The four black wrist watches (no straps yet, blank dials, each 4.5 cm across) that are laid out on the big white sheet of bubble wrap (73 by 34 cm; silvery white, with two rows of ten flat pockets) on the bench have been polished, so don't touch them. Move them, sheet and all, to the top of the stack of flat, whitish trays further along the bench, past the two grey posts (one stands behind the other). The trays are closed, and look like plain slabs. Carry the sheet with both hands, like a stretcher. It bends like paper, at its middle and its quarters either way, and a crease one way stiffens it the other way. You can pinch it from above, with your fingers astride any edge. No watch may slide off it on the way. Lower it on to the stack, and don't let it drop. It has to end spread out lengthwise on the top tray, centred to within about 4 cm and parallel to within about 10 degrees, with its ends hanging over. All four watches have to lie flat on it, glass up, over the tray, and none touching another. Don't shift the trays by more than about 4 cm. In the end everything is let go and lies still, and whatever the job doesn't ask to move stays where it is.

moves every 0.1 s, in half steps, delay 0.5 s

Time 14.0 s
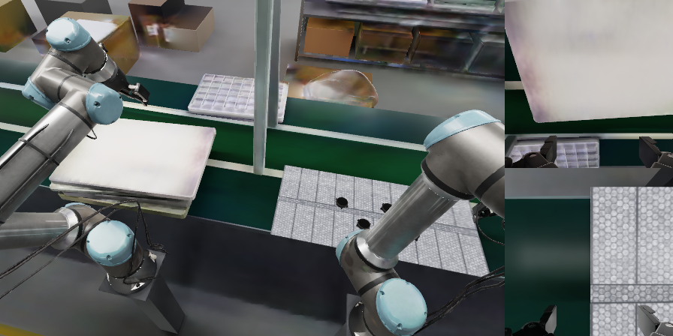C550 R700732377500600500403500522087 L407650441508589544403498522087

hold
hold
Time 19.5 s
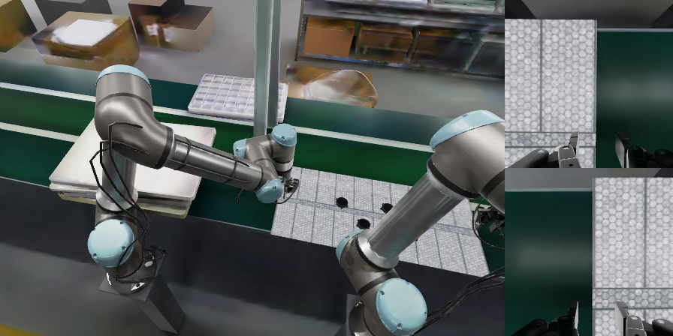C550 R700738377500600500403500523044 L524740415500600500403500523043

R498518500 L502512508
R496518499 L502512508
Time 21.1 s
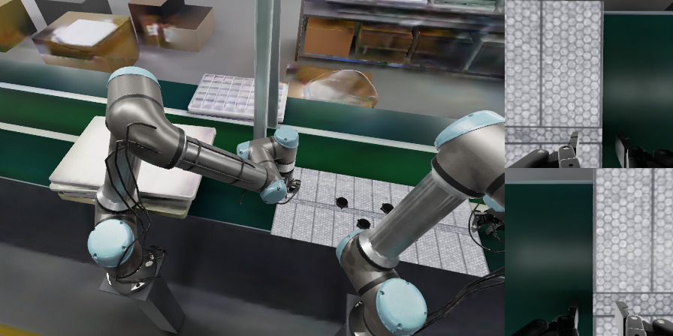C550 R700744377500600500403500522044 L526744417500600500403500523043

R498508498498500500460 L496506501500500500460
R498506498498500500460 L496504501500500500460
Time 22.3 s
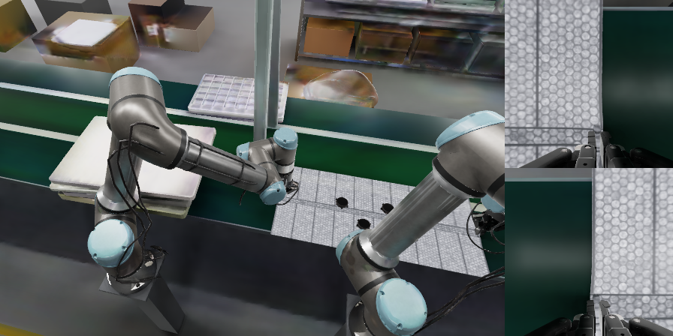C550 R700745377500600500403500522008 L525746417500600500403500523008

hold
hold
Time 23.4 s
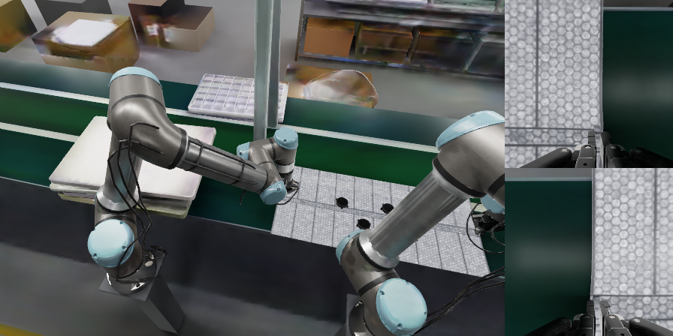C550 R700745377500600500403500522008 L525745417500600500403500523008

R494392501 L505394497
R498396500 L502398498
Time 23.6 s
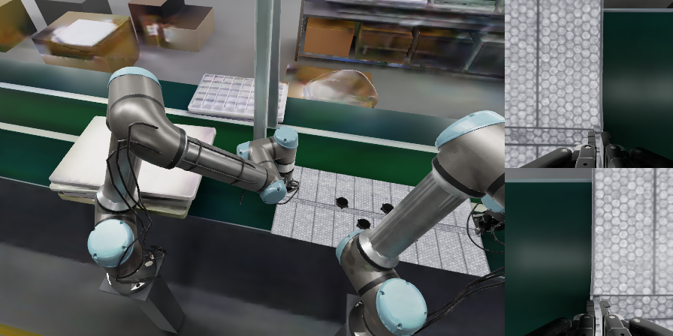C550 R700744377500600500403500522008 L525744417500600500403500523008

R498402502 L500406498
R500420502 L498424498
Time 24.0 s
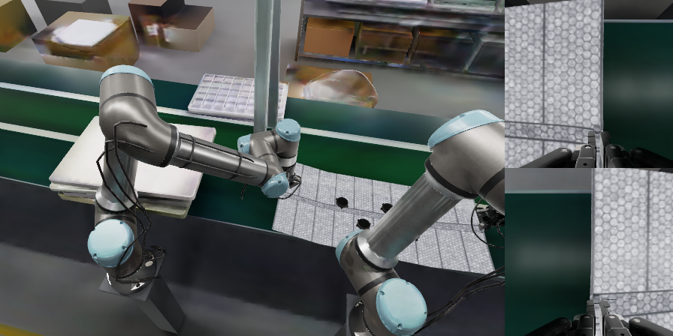C550 R699733377500600500403500522008 L527732417500600500403500522008

R502470500 L498474500
R502482500 L498486500
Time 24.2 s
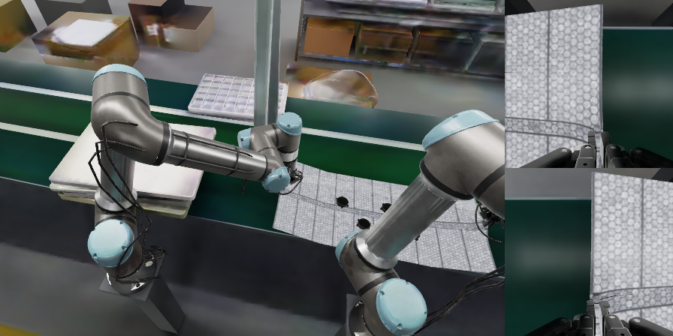C550 R698727377500600500403500522008 L527726417500600500403500522008

R502488500 L498492500
R502492500 L498496500
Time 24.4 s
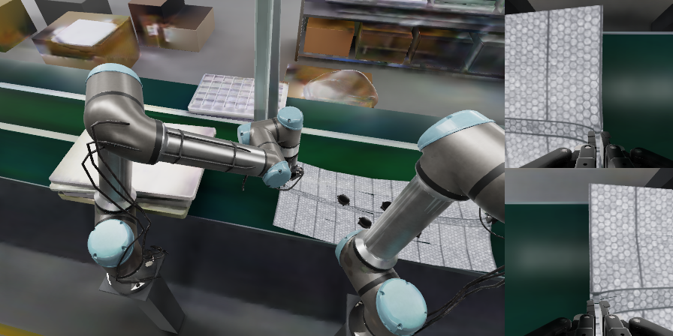C550 R698724377500600500403500522008 L527723417500600500403500522008

R502494500
R502496500
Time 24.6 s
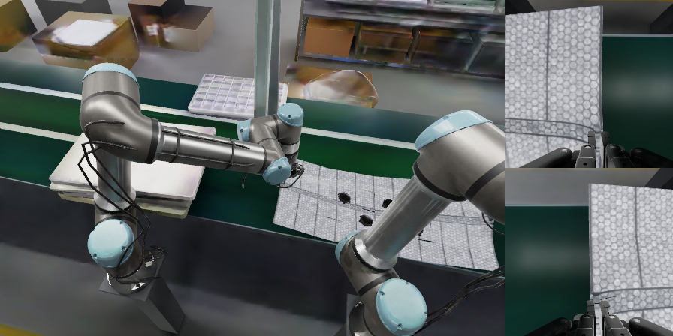C550 R698721377500600500403500522008 L527721417500600500403500522008

hold
hold
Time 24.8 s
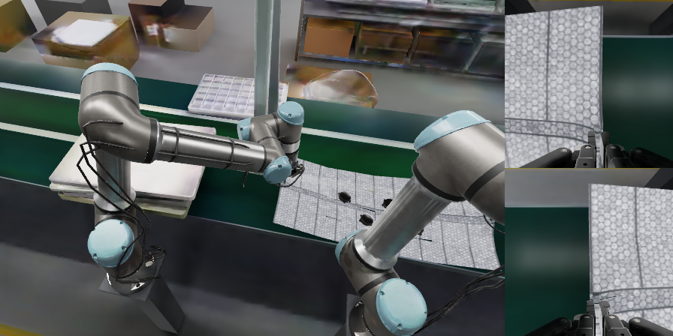C550 R698721377500600500403500522008 L527720417500600500403500522008

hold
hold
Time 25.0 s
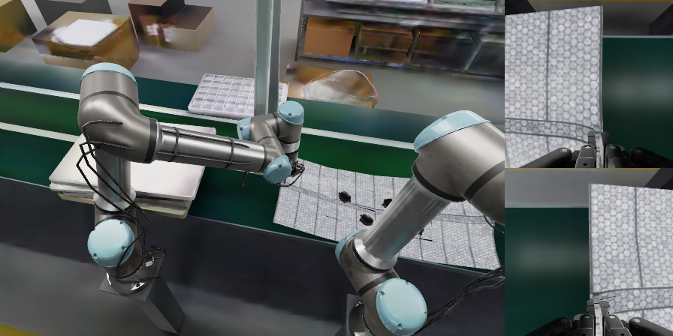C550 R698720377500600500403500522008 L527720417500600500403500522008

hold
hold
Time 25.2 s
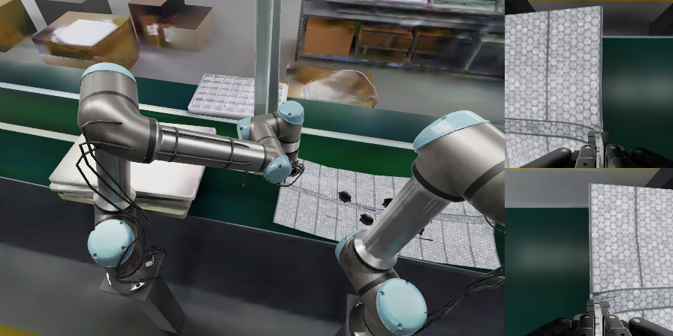C550 R698720377500600500403500522008 L527720417500600500403500523008

hold
hold
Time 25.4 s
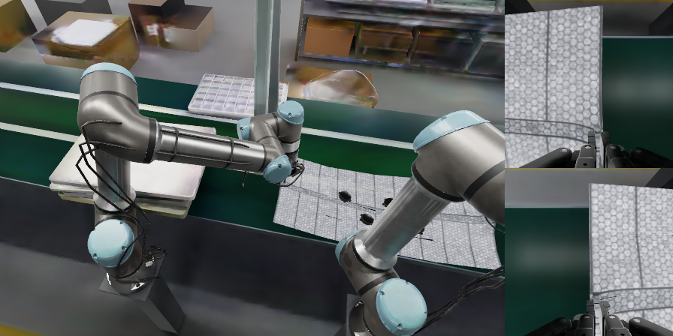C550 R699720377500600500403500522008 L527720417500600500403500523008

hold
hold
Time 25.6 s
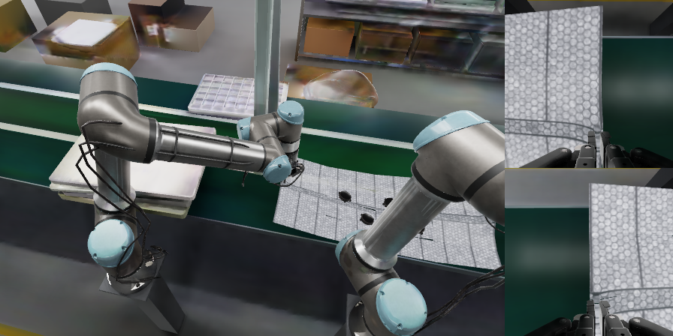C550 R699720377501600500403500522008 L527720417500600500403500523008

hold
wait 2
R497492505500498502492 L495492489500498500492
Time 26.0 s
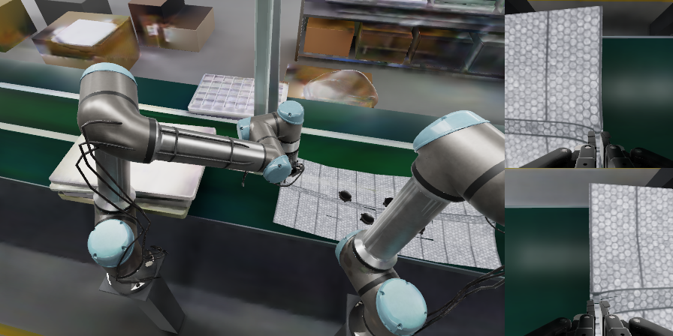C550 R699720377501600500403501522008 L527720417500600500403500523008

R494484510500496502492 L489484478500494500492
R490468519500490502492 L480468455500490500492
R488454527500486500492 L471454435500486500492
R476434540500480500492 L455436412500480500492
R468418548500474500492 L445422394500476500492
R446408560500472500492 L426412390500472500492
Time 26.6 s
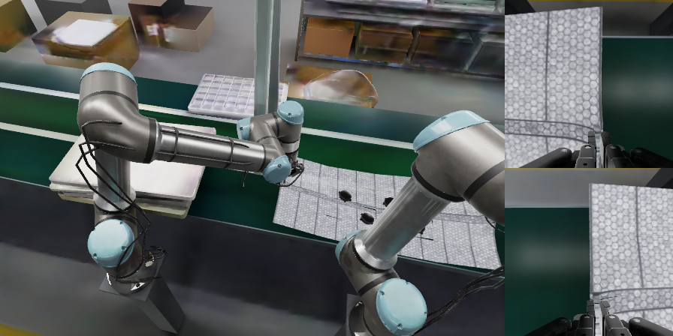C550 R698720378500600500402500522008 L526719416500600500402500522008

R427402568500470498492 L410406391500472500492
R403398569500474498492 L390404414500476500492
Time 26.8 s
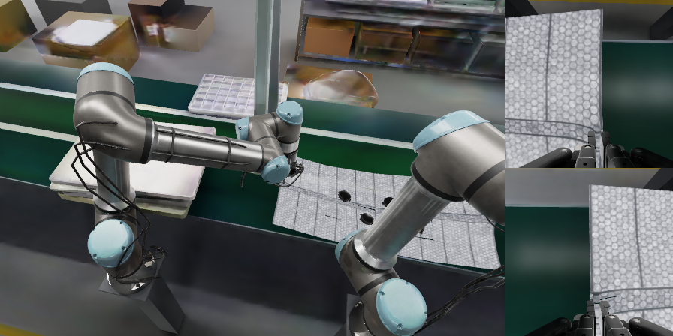C550 R698718379499600500402499520008 L525718414500600500402500520008

R386396569500478498492 L377402438500480500492
R372396558500484498492 L364402463500486500492
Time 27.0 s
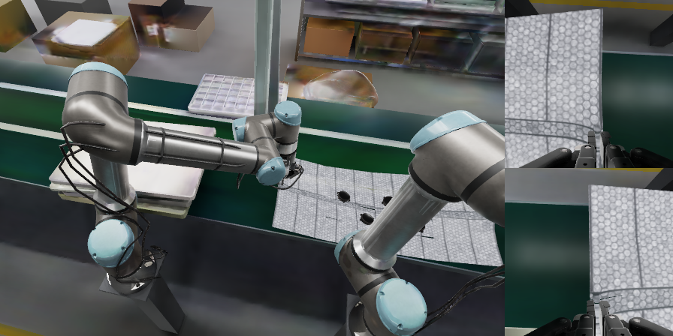C550 R696714381499600500401499516008 L522714409500600500401500515008

R362396550500490500492 L359402483500490500492
R354396535500494500492 L353402493500494500492
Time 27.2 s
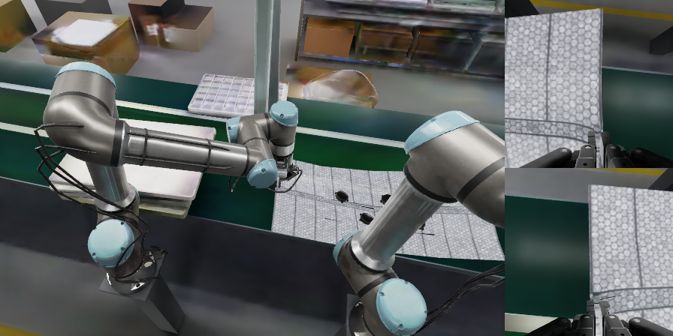C550 R693709385499600500400499510008 L518708402500600500400500509008

R350396526 L350402499
R385420516 L384426502
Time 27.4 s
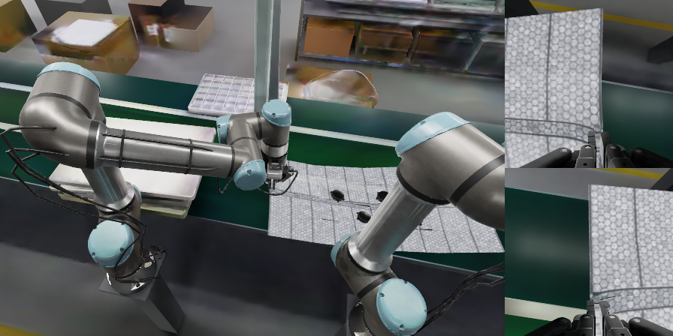C550 R687703389500600500400500504008 L511702397500600500400500504008

R384420506 L384426502
R381420500 L379424501
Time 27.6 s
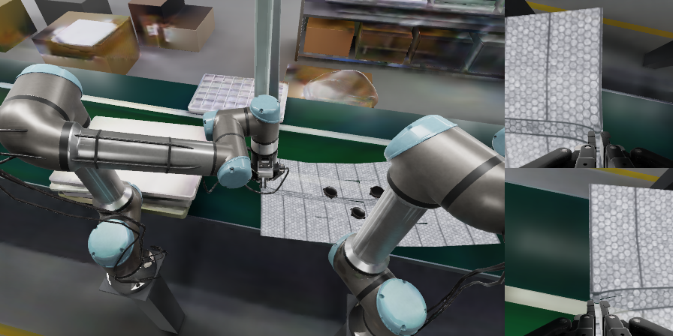C550 R677695393500600500400500501008 L501695395500600500400500501008

R369412493 L367416502
R358404489502502500492 L357408502
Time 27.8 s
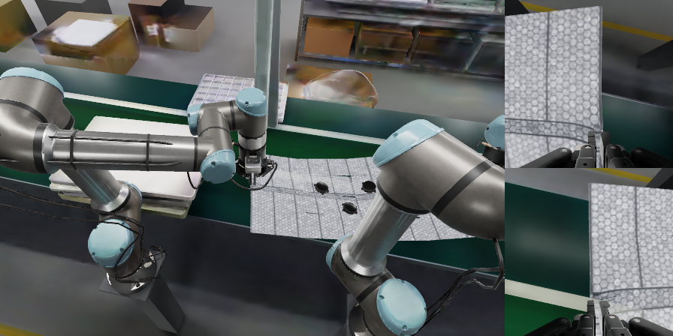C550 R668689395500600500400500500008 L492689395500600500400500500008

R353400484 L351402503500502500492
R348398483502504500492 L349400506500504500492
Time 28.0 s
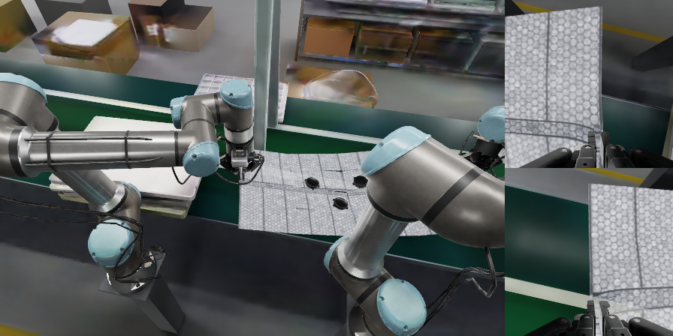C550 R663686396500600500400500500008 L487685395500600500400500500008

R384422485 L384424504
R386424485 L386424505
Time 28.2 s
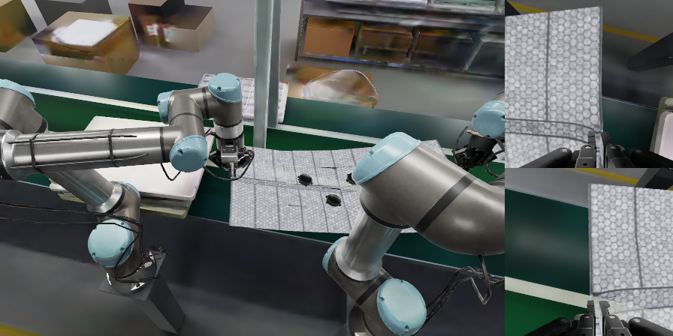C550 R654680396500600500400500500008 L478680395500600500400500500008

R385422483500504500492 L385424508500504500492
R383422484 L385422510
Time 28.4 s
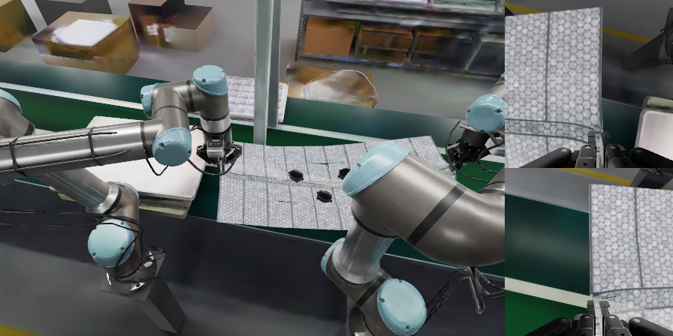C550 R647675395500600500400500500008 L471675395500600500400500500008

R383420484500506500492 L383422510500506500492
R394428483 L394430510
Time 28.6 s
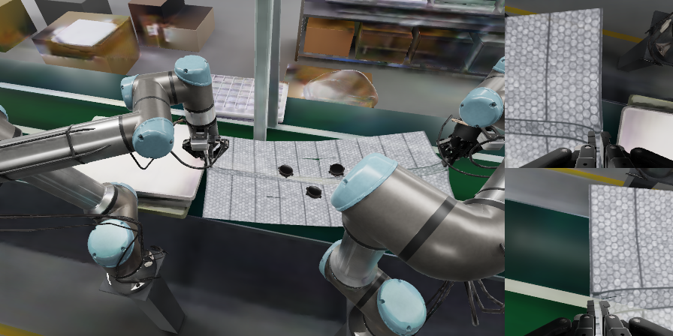C550 R637669394500600500400500501008 L461669396500600500400500501008

R404436485 L406438509
R419454488 L420454510
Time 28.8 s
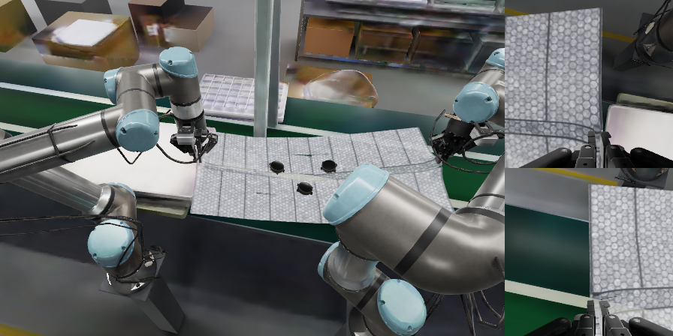C550 R631664393500600500400500502008 L454664396500600500400500502008

R430470489500504498492 L432470509500504500492
R439482491 L441482509
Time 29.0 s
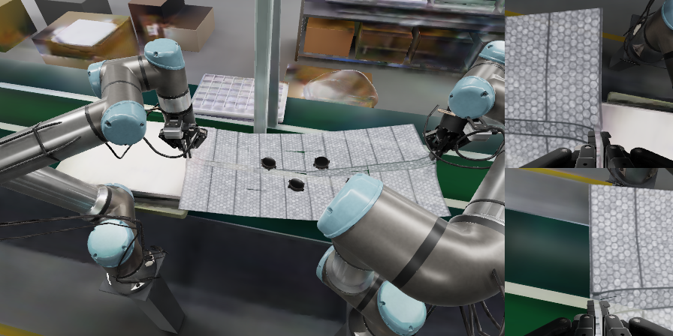C550 R624660392499600500400499503008 L447660397500600500400500502008

R445490492 L446490508
R449494493 L448494508
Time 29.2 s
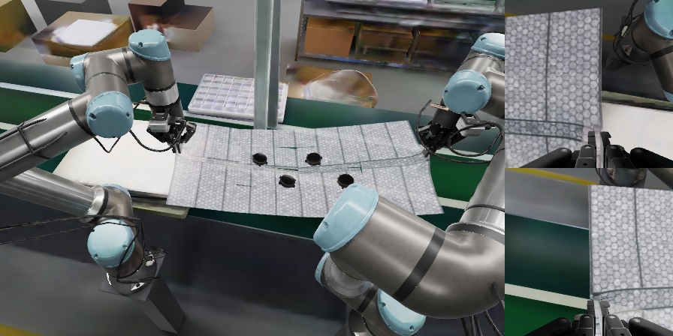C550 R619657392499600500400499503008 L443657398500600500400500503008

R449496493 L450496507500504500492
R451500493500502500492 L450498507
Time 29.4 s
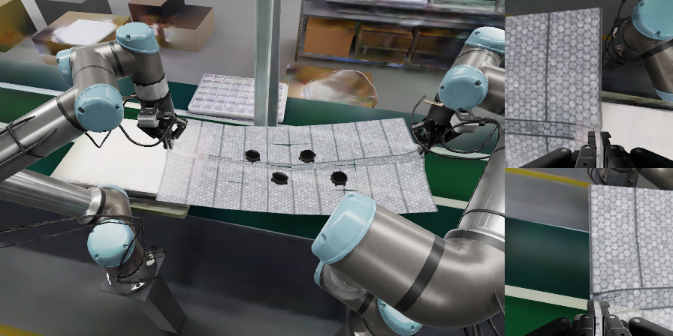C550 R614654391499600500400499504008 L438654398500600500400500504008

R453500492 L454498506
R453500492 L453500509
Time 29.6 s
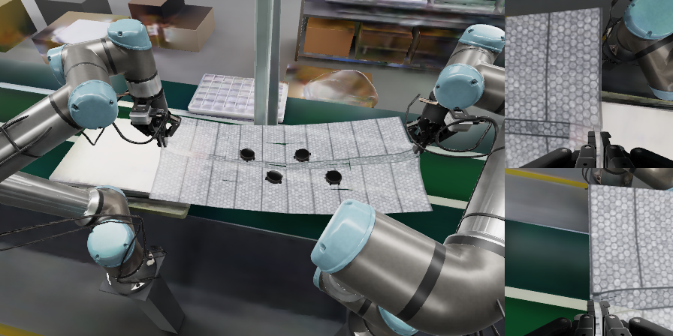C550 R611653391500600500400500505008 L434653399500600500400500505008

R451500493500504500492 L453500509
R451500493 L453500509
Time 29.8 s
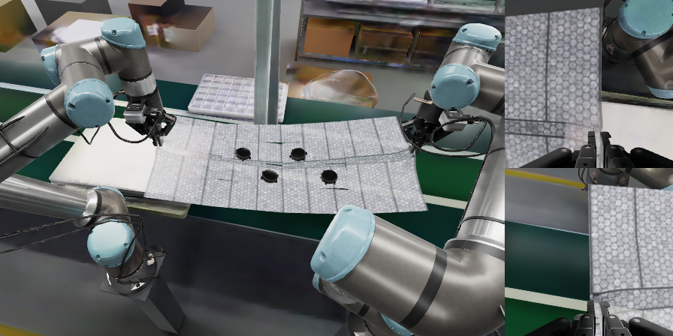C550 R608653390500600500400500505008 L431653399500600500400500505008

R449500493 L451500509500502500492
R449500493 L451500509
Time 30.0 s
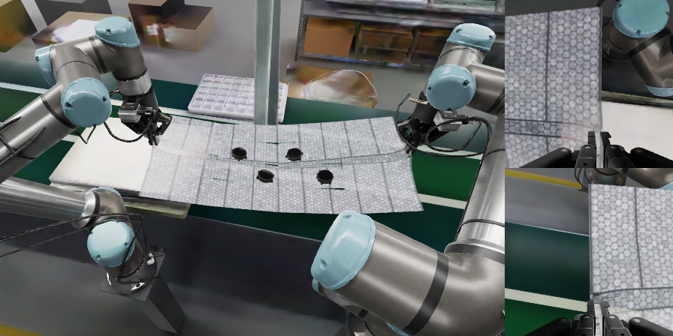C550 R604653390500600500400500506008 L428653400500600500400500506008

R449500493 L451500509500504500492
R449500493500502500492 L451500509
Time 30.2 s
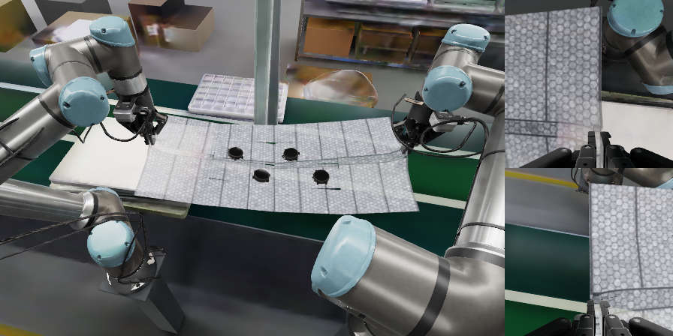C550 R601653390500600500400500506008 L425653401500600500400500506008

R451500493 L455500508
R451500493500504500492 L455500510
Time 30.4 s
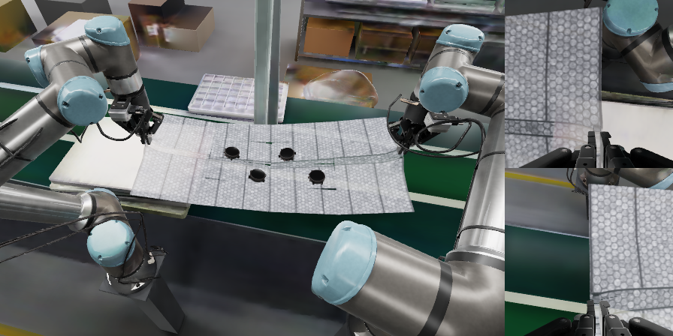C550 R599653389500600500400500507008 L423653401500600500400500506008

R451500493 L453500511500504500492
R452500495 L453500511
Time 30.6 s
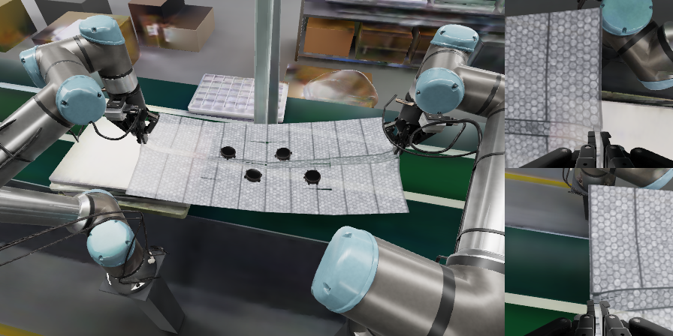C550 R595653389500600500400500507008 L419653402500600500400500507008

R452500495 L451500511
R450500495500502500492 L451500511
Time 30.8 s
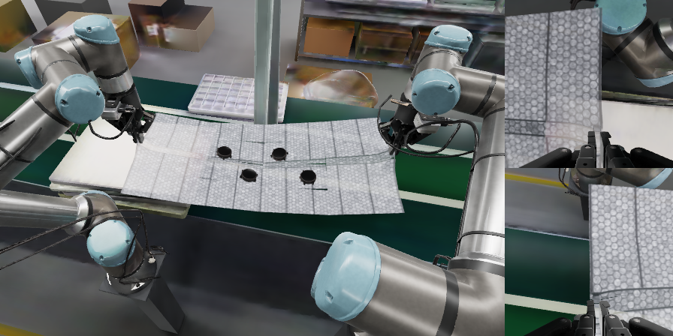C550 R593653389500600500400500507008 L417653402500600500400500507008

R449500493 L452500513500504500492
R449500493500504500492 L454500513
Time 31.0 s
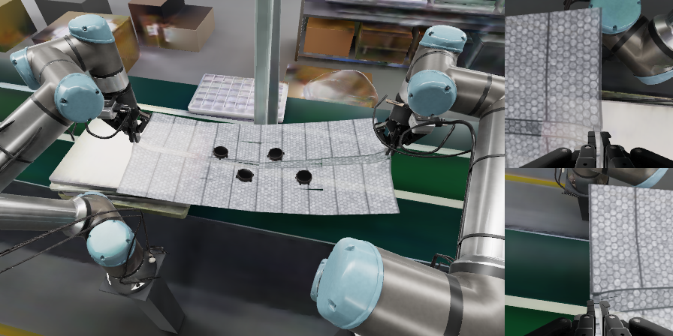C550 R590653389500600500400500508008 L415653403500600500400500508008

R452500495 L456500512
R452500495 L456500512
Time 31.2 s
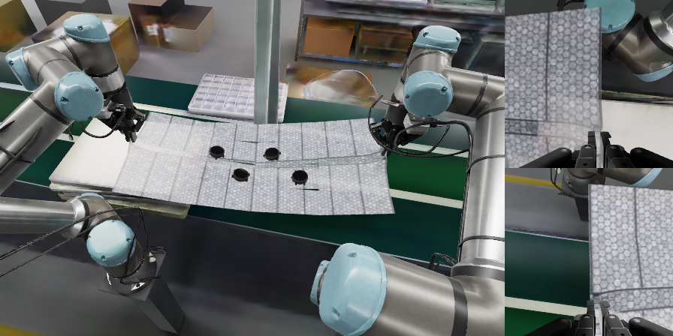C550 R587653388500600500400500509008 L411653404500600500400500509008

R452500495 L456498512
R452500495498502500492 L456498514500504500492
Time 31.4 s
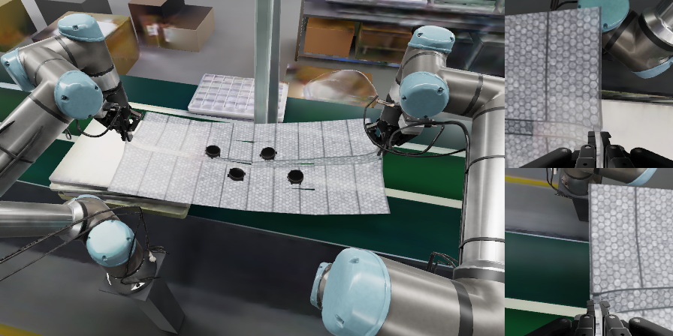C550 R584653388500600500400500509008 L408653404500600500400500509008

R452500495 L454498515
R452500495498504500492 L454498515
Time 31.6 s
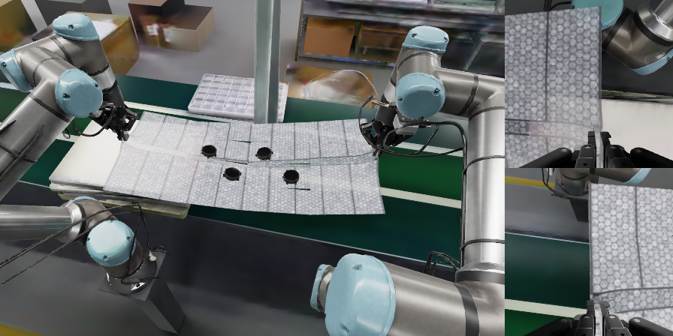C550 R581653388500600500400500510008 L405653405500600500400500510008

R450498497 L454498515
R450498497 L454498515
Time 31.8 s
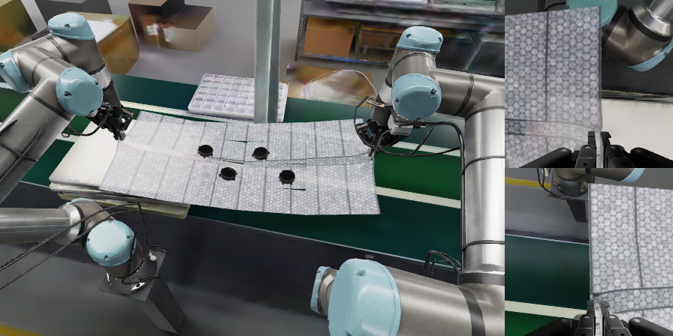C550 R578653388500600500401500510008 L402653406500600500401500510008

R452500497 L456498514500502500492
R452500497500502500492 L456500514
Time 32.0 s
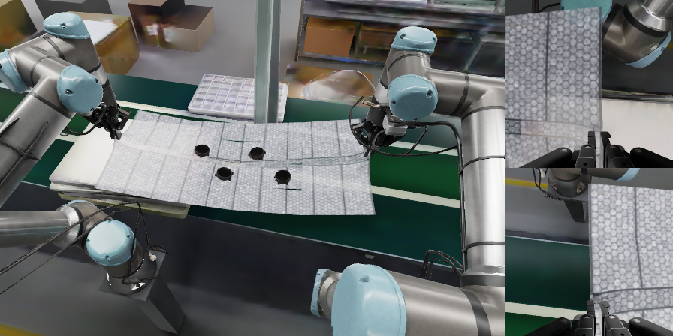C550 R576653387500600500401500511008 L400653406500600500401500511008

R452500497 L456500514500504500492
R452500499502504500492 L454500515
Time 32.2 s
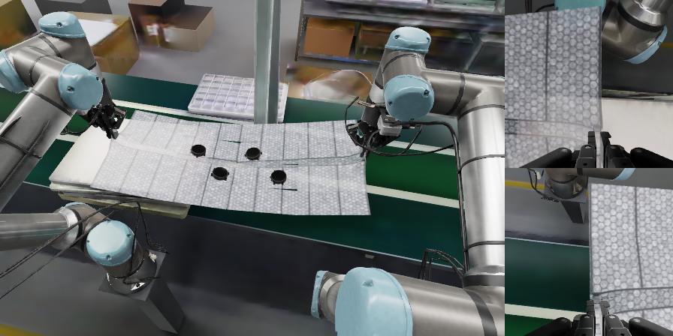C550 R573653387500600500401500511008 L397653407500600500401500511008

R451500499 L454500515
R451500499 L453498517
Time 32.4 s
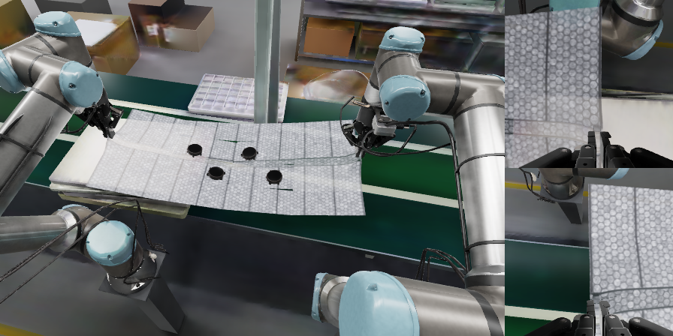C550 R569653387500600500401500512008 L394653408500600500401500512008

R451500499 L453498517500504500492
R451500499500504500492 L453498517
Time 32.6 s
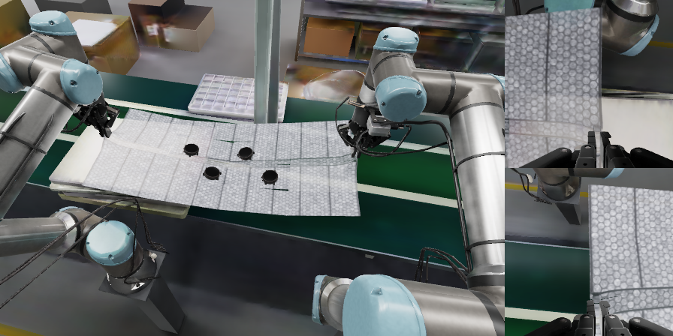C550 R566653387500600500401500513008 L391653409500600500401500512008

R452500499 L456500516
R452500499 L456500516
